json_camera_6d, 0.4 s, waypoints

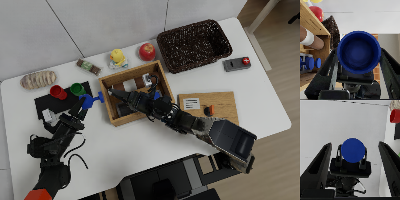R -124 -24 672, -93 -36 4, -3 18 98, 62. L -216 8 661, 47 -85 25, 1 -28 -96, 50. Camera 855, 0 -27 -96
{"right": {"position": [-0.124, -0.024, 0.672], "rotation": [0.362, -0.915, 0.179, -0.029, 0.181, 0.983], "gripper": 0.062}, "left": {"position": [-0.216, 0.008, 0.661], "rotation": [-0.883, -0.453, 0.121, 0.010, -0.276, -0.961], "gripper": 0.050}}

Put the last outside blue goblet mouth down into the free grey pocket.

{"right": {"position": [-0.157, -0.011, 0.667], "rotation": [0.355, -0.916, 0.185, -0.039, 0.184, 0.982], "gripper": 0.062}, "left": {"position": [-0.214, 0.009, 0.664], "rotation": [-0.884, -0.451, 0.127, 0.005, -0.279, -0.960], "gripper": 0.008}}
